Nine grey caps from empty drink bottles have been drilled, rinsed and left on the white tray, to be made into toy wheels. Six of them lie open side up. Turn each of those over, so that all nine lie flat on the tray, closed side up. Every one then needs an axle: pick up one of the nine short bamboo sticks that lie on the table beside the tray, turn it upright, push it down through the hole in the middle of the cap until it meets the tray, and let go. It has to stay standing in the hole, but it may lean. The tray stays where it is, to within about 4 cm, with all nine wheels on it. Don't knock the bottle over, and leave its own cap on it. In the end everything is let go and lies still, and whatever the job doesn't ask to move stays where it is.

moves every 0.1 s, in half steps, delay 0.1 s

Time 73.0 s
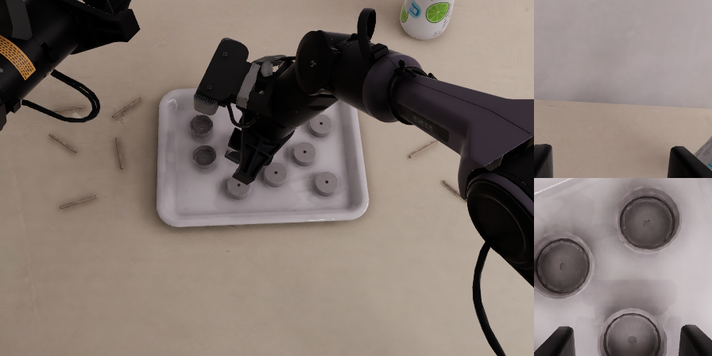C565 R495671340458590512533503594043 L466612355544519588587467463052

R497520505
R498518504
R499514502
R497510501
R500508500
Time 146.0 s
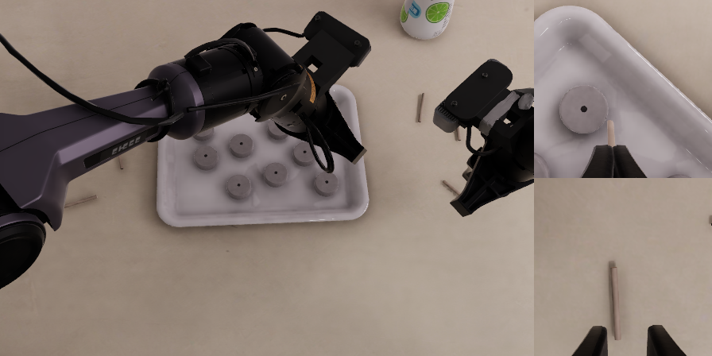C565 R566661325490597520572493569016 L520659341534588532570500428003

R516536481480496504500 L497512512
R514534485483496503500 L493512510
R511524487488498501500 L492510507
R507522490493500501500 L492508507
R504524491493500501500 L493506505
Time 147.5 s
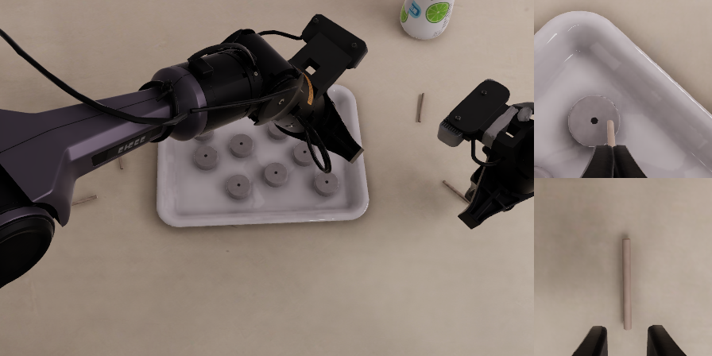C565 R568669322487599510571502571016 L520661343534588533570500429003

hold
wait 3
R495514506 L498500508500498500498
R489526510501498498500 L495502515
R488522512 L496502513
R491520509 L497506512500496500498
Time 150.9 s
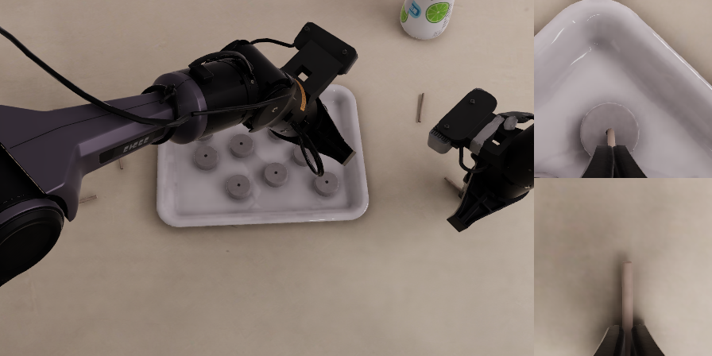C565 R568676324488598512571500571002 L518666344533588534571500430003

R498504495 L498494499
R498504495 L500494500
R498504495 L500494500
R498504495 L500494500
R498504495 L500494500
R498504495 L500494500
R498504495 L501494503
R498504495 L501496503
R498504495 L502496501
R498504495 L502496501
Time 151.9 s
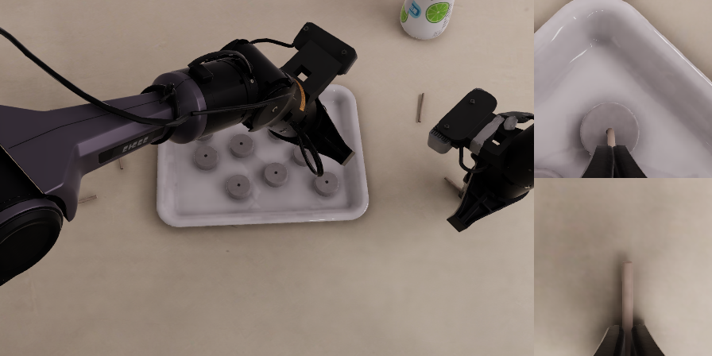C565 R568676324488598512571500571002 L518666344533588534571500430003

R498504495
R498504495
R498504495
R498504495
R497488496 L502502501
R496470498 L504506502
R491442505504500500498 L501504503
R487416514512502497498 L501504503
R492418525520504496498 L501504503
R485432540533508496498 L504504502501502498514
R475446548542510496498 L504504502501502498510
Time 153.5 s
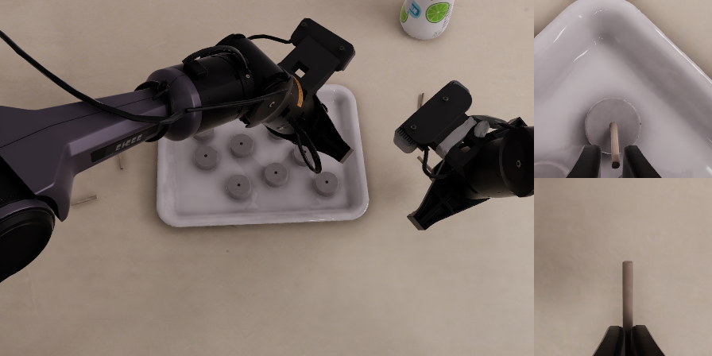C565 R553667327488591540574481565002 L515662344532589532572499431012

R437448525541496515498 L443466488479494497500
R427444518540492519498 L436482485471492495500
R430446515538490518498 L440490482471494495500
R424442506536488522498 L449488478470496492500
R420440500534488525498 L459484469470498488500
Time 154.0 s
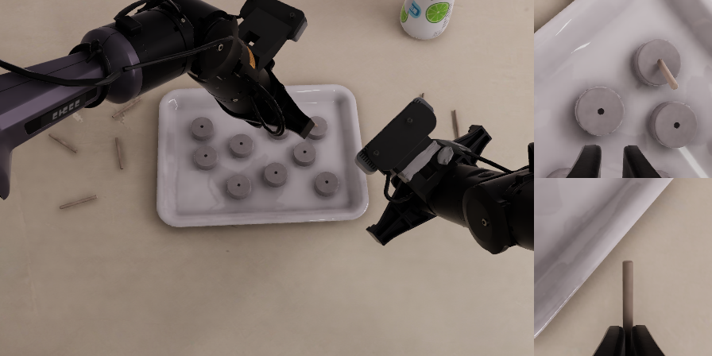C565 R540664327478581555571475566002 L502658342533593519577486437012

R421440498532488526498 L468482465471500486500
R418438490532484526498 L480476457471504482500
R417436483531484528498 L492472452472508480500
R421436480528484529498 L499470451475510479500
R423434476527482531498 L513460440475516474500
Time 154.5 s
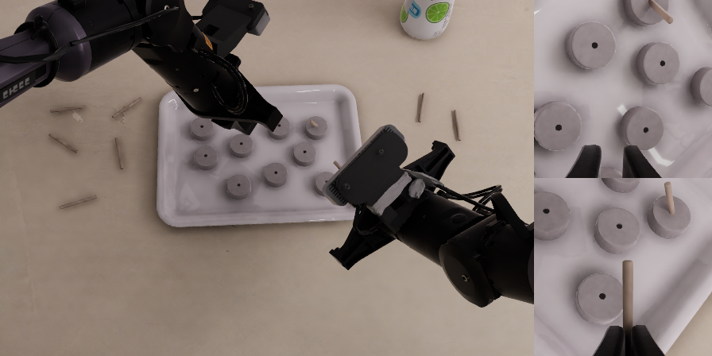C565 R526660321462569562567475570002 L498654335543590501573466441012

R423432472525482532498 L523450429474520470500
R443440484521486526498 L521458443483516476500
R456446490516490521498 L525456443483516474500
R467450495516492519498 L526454446484516473500
R470452497514494518498 L525456448485516475500
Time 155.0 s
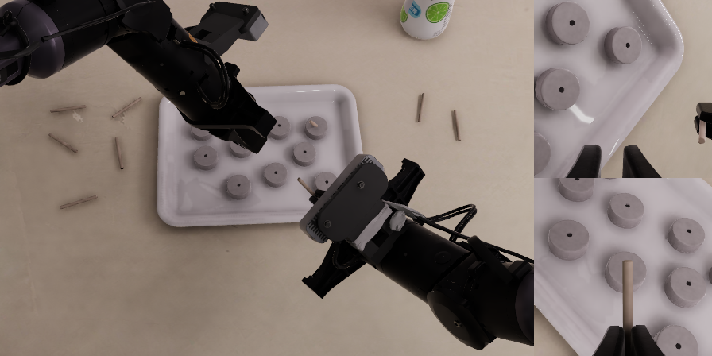C565 R517656315450560563565478573002 L502647325556582486561448440012

R476454504513496515498 L530468452489514477500
R480456508512496512498 L529480458491512482500
R484458510510498511498 L529488463492510485500
R486458511510498511498 L525490466493508488500
R486460511510498511498 L524492467494508488500
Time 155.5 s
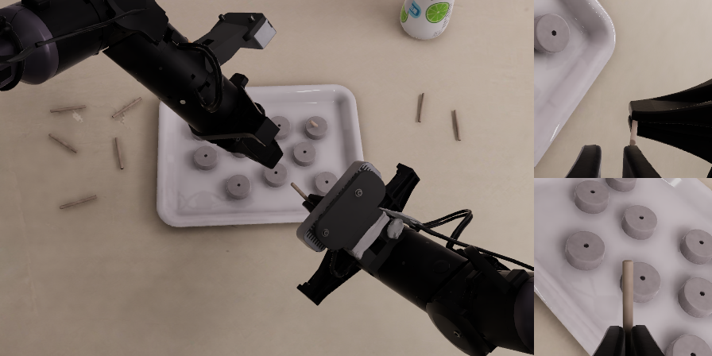C565 R515655314448558562564478574002 L506644319564574478552438441012

R486460511511498510498 L520498472497508492500
R489466510509498509498 L520502476498506495500
R493476510506500505498 L518504480497504496500
R494486508 L519506483
R497492507 L518506486
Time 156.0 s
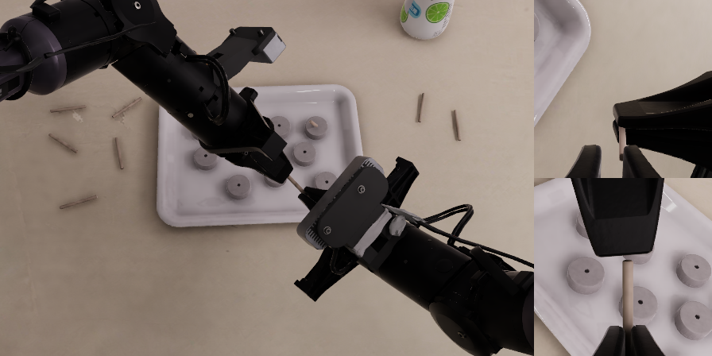C565 R514651315445554564564478574002 L508645316565572475549436441012

R500496504 L514506489
L511504492
L510502494
L510500494
L510500494
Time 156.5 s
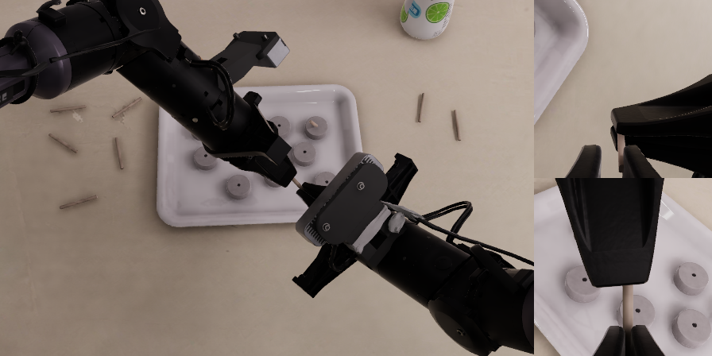C565 R513650315445553564564478574002 L509645315565572475549436441012

L508500493
L504500495
hold
hold
hold
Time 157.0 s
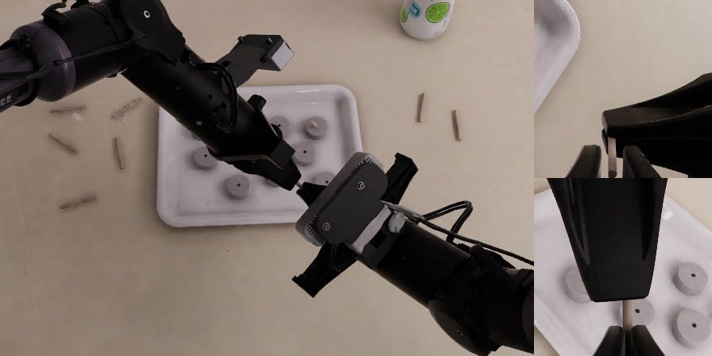C565 R513650315445553564564478574002 L510645314565571475548435441012

L500500500500502500488
L500500500500502500488
hold
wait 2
R500502500500500500515
R500502500500500500515
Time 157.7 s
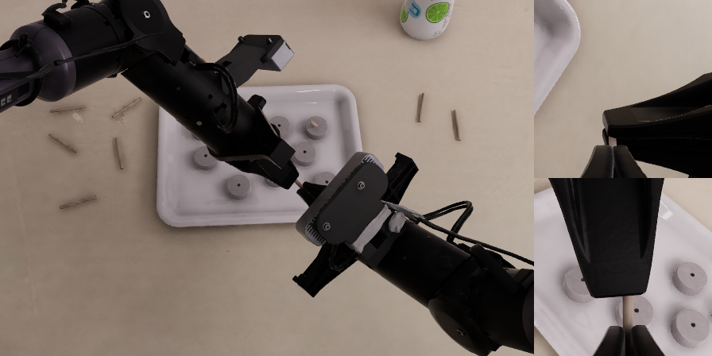C565 R513650315445553564564478573005 L510646314565571474548435441003

R500502500500500500511
L500496500
L500494500
L499496502
hold
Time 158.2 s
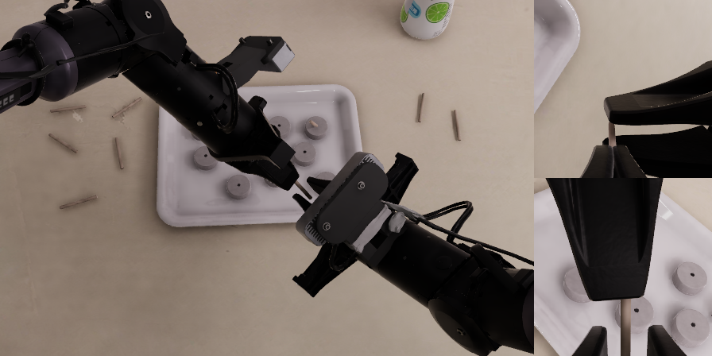C565 R513650315445553564564478573016 L510646314565571474547435441003

R513492491498502499500 L486492511504498502498
R526482483496504500500 L470486521503498504498
R539490507487514498500 L463500527507494517498
R546508533477524498500 L461512530514490527498
R551520555470532497500 L467526533519486534498
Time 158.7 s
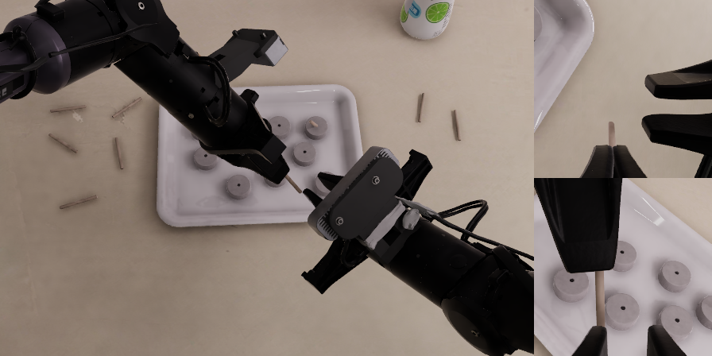C565 R518648317449555566569481569016 L506646317560576475551440439003

R548520567470534499500 L476532533524484534498
R535520548477524498500 L487520527522486524498
R538526545477524498500 L492514531525486523498
R544526548475528497500 L492514536527486522498
R536522540479522499500 L493510532523488518498
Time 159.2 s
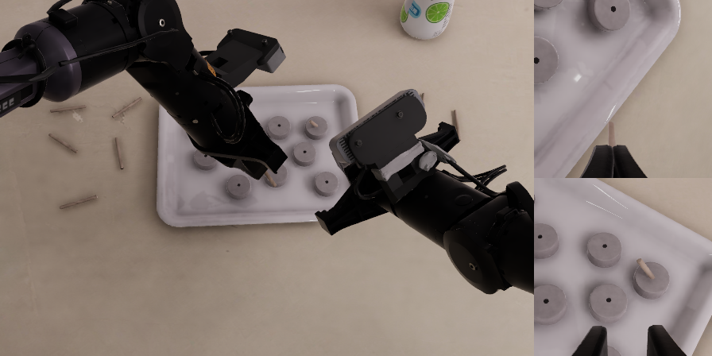C565 R527650329463565566583490556016 L502652321544589490565461435003

R545522541476526500500 L497502539529488514498
R554524546473530500500 L501496545535486515498
R544522534479524499500 L503492539531488510498
R548522534477526498500 L511486543534488507498
R555524538474530499500 L514482549539490506498
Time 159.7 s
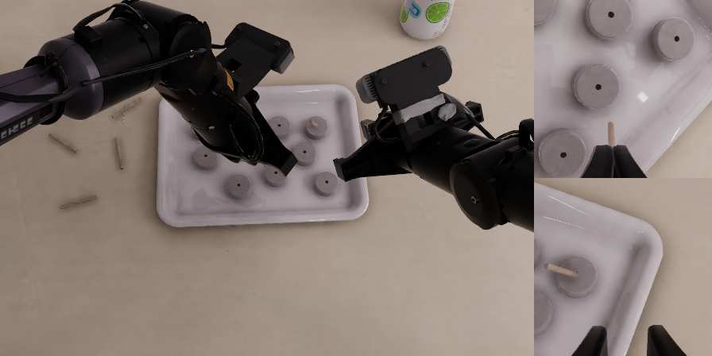C565 R536653338474573563591497541016 L501654327533594508572480433003

R563526544469536501500 L528488562547490503498
R564526542466540501500 L534496572551492500498
R559526535464536501500 L528522567537494496498
R554526530462536500500 L518550555522496495498
R547526522462536500500 L508552535511498496498
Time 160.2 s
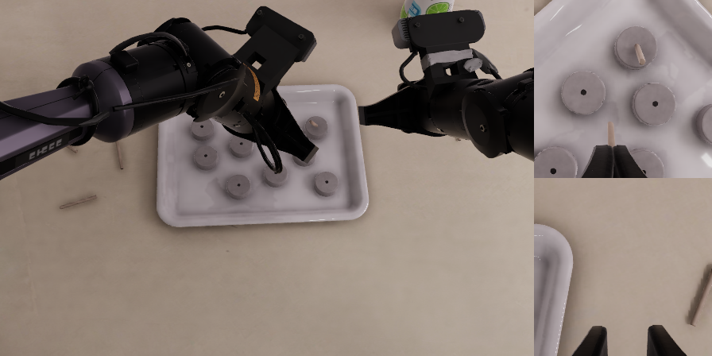C565 R547656348488584552599504516016 L506656339531589534574500433003

R541526517461536499500 L500544524
R531524510459536498500 L495524515
R523522507458534495500 L494512513
R520518501459534494500 L494506508
R518518495459534494500 L497506507
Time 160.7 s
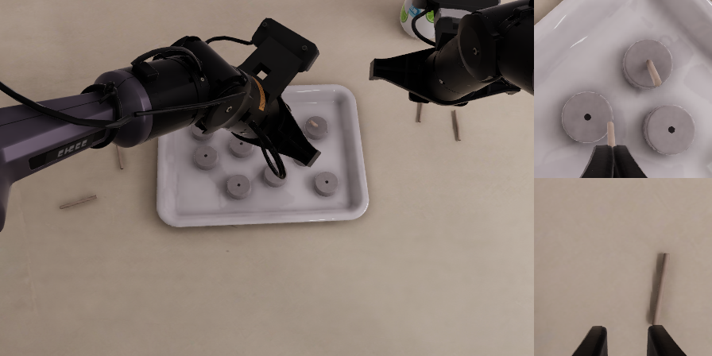C565 R552659352497594534599506492016 L507661340531588535574500433003

R518526491466528493500 L495506506
R517534488475520492500 L495506506
R515538487481514493500 L495504506
R514534489486510493500 L498502504
R511522492489506495500 L499502502
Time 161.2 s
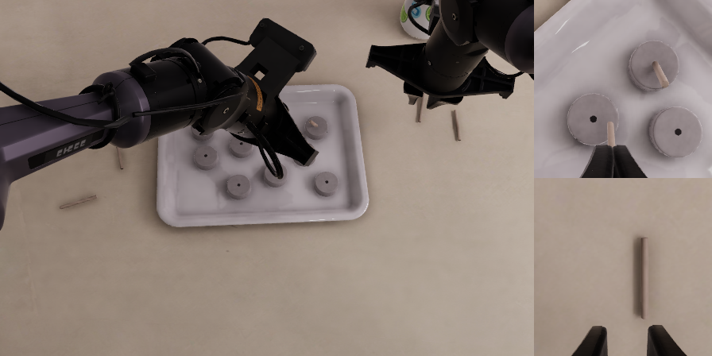C565 R553664352503598518597501476016 L506661341531588536574501433003

R511516492494504495500
R511516492494502495500
R511520492495502496500
R508524493495502496500
R508522493
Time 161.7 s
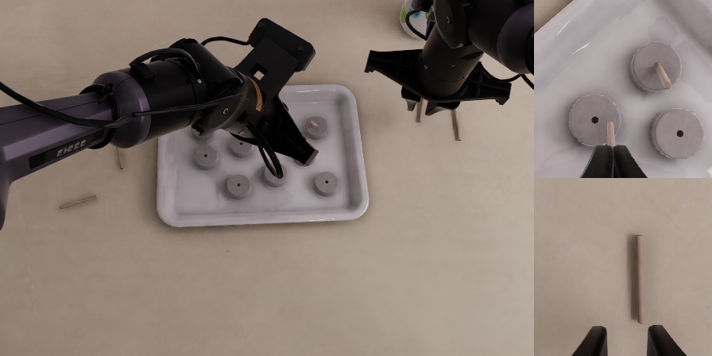C565 R554668352504599515596500474016 L506661341532588536575500433003

R508516493
R508512493
R508510493
R508508493
R508508493
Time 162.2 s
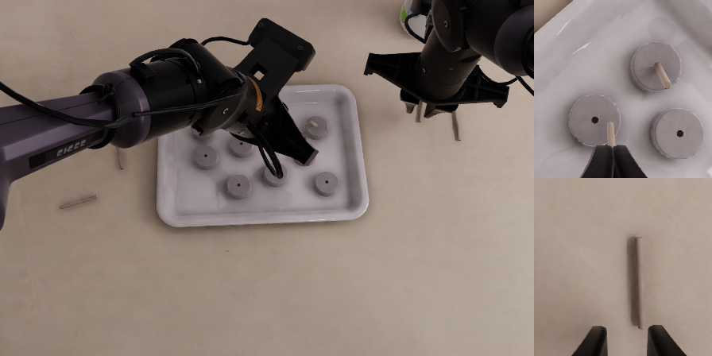C565 R554669352504599515596500473016 L506661341532588536575500433003

R506508492
R505506494
R502502496
hold
hold
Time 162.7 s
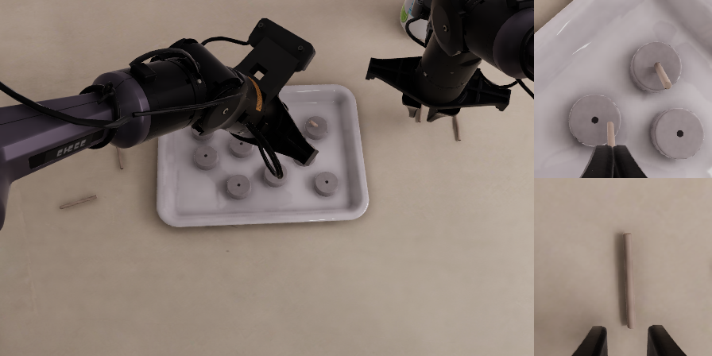C565 R555670351506599514596498473016 L506661341531588536575500433003

hold
R505506507500494500500 L497500507500498500498
R508512515500488500500 L495500515
R508516515500488500500 L495502515500496500498
R505516513502492501500 L496502513
R499516511 L500500509
R497516510 L502500505
R497518507 L503500504
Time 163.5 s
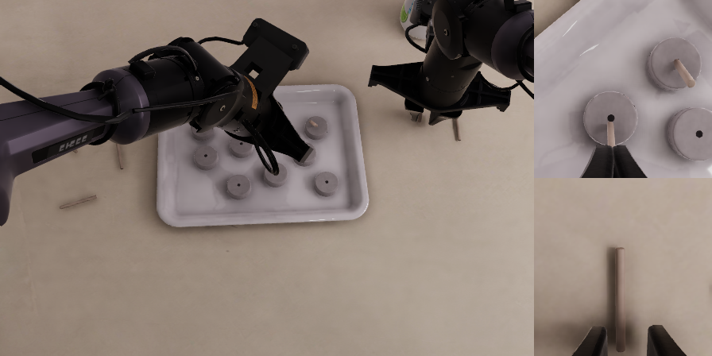C565 R556674352506599513597497478016 L505663343530588536576500435003

R498518504 L503502504
R498516504 L500504500
R498512504 L498506499
R499510502 L496508498
R499510502 L496508498
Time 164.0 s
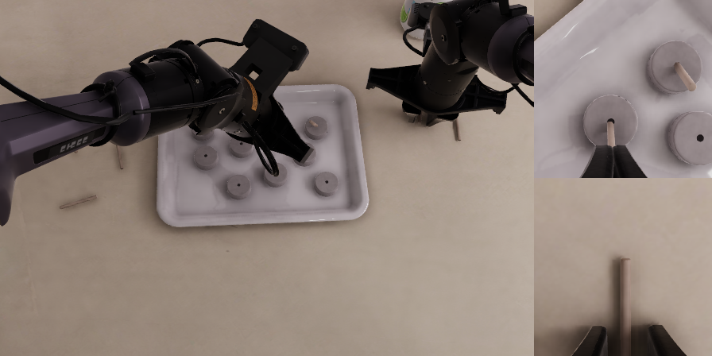C565 R556675353505599514598498478016 L505664343531588537576500435003

R500510500499500502483 L496510498
R500510500499500502483 L497510496
R501510498499500502495 L500508500
R501508498 L501506503
R501508498 L501504503
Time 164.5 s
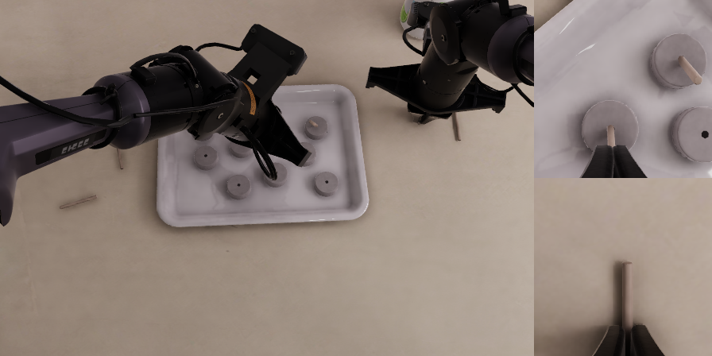C565 R556675353505599515598498478002 L505666343531588536576500435003

R501508498 L502502501
R502508496
R500506496
R500506496
R500506496
R500506496
R500506496
R500506496
R500506496
R500506496
R500506496
R500506496
R500490496 L501506503
R501472498 L503514504
R491446496503494499498 L501512503
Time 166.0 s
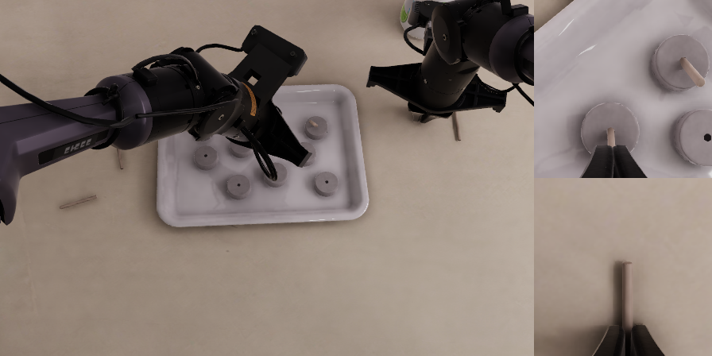C565 R556675353504599515598499478002 L505667343531588536576500435003

R480420495504488500498 L501506503
R477416498508488502498 L500506500
R457424497516478503498 L498506499497500501514
R438436495524470505498 L498506499497500501510
R425452491531462506498 L497492496497500501506
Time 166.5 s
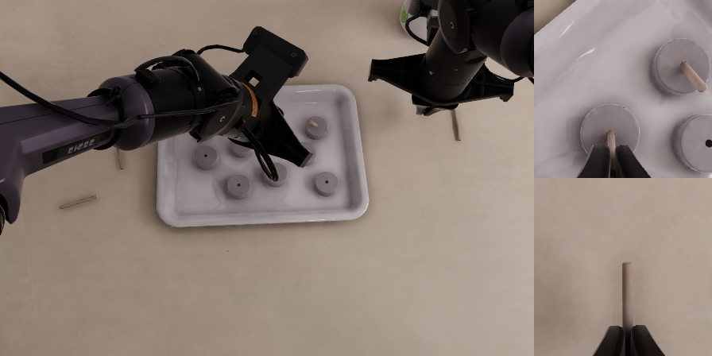C565 R554668352503598517599499486002 L505667343531588537576500435009

R419464488533458505498 L495476496
R420468486535458506498 L482452491494498499500
R423468485537458507498 L470432488490496497500
R425464482536460508498 L453436486481492498500
R425460480539460507498 L444452487473490496500
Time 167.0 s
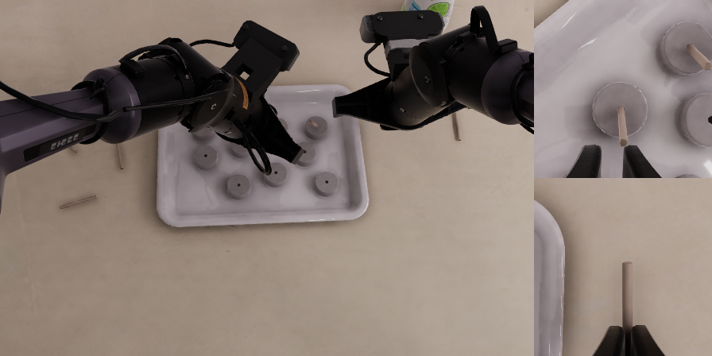C565 R541667347493594533599502513002 L501663342529590533577498436012

R426458474539460507498 L449468482467492491500
R428456470539460507498 L457474479464494487500
R431454465539460507498 L476470471467500482500
R434452462540460508498 L492466465467504480500
R438450457541460506498 L511458459472510475500
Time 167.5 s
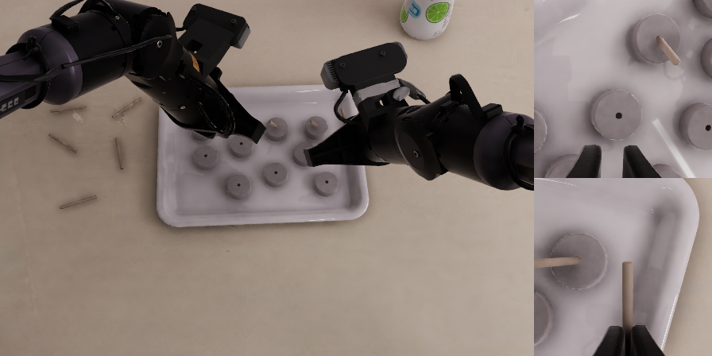C565 R528665338478584549591501541002 L490659337534593511580478445012

R440448454541458506498 L524452454474514472500
R445446449543460507498 L536444448476518471500
R448444446543462507498 L543440447479520470500
R455442441544464510498 L547436447482522467500
R457440437544464510498 L548434446485524466500
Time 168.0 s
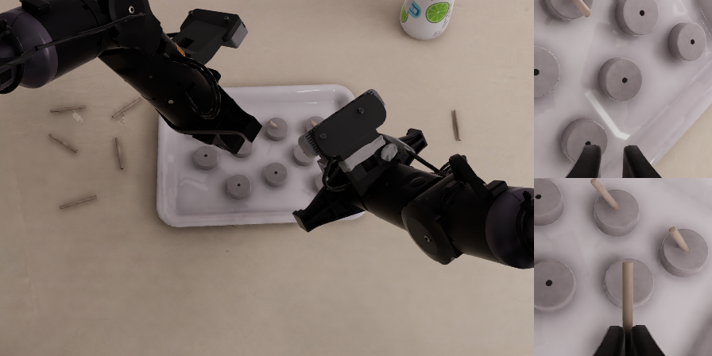C565 R520661328463573558579492561002 L495654329548588494571457444012

R463440442540470510498 L549434448487524467500
R469444454535474510498 L547436452489522468500
R477450469526482510498 L539446461492518474500
R482456482520488510498 L535462468494514480500
R484462488516490508498 L534474472497512483500
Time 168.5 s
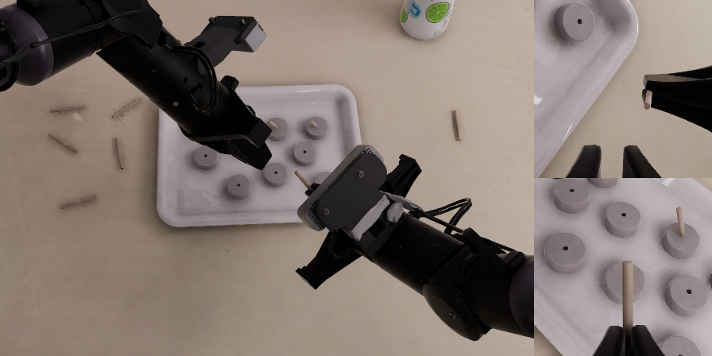C565 R516656317450560563567481572002 L503646320561577480556440442012

R483466490513492506498 L534482472498510486500
R482466491513492506498 L532488471499510488500
R483468494511494505498 L527494471497510492500
R486470498510494507498 L523500475498508495500
R487472500508496506498 L520504481498506495500
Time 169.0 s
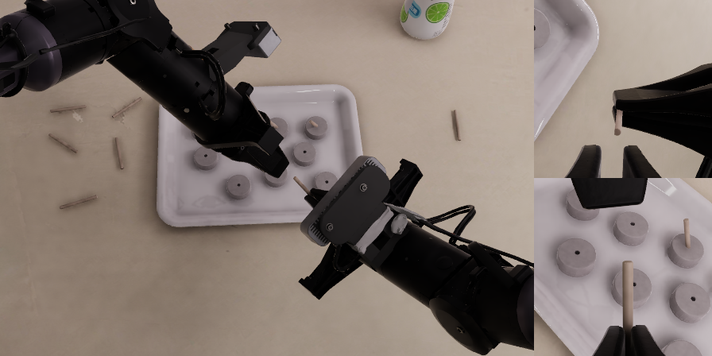C565 R516654315447557563565478573002 L507644317564573476550437441012

R487472500507496508498 L519506483498504495500
R485472499506496505498 L517506484
R485472499506498505498 L515500487
R487478500505498504498 L512496488
R492486503 L510494489
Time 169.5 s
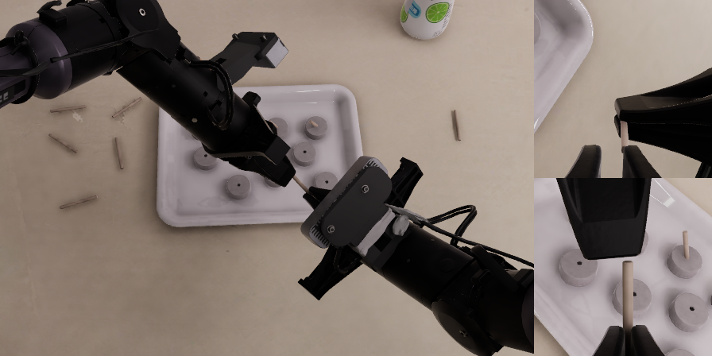C565 R515652315446554564564478573002 L509646316565572476549436441012

R496492505 L510494489
R498494504 L510494489
R498494504 L510494489
R498494504 L509496491
R496494503 L507496490
